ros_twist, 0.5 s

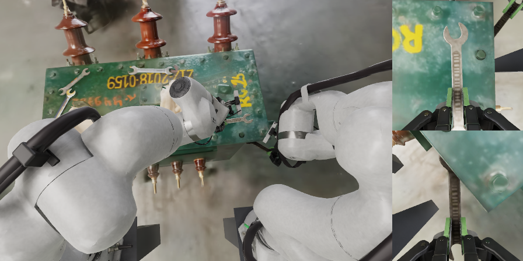R 281 -385 -15, 18 25 -95, 81 -59 0, 17. L 403 -194 59, 2 -44 -90, -100 -7 1, 17. Camera 62 -59 966, 32 -3 -95, -8 -100 0

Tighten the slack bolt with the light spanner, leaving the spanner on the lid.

right_twist: {linear: {x: 0.000, y: 0.000, z: 0.000}, angular: {x: 0.00, y: 0.00, z: 0.00}}
right_gripper: {position: 0.000}
left_twist: {linear: {x: -0.121, y: 0.019, z: 0.011}, angular: {x: 0.19, y: 0.04, z: 0.52}}
left_gripper: {position: 0.000}
